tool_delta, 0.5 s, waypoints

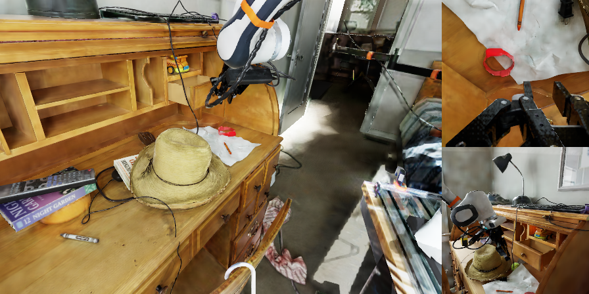R 31 245 794, -14 90 40, -94 1 -34, 27. Camera 439, 3 48 88, 100 -6 0

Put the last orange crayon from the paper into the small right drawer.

R577484622504500509499
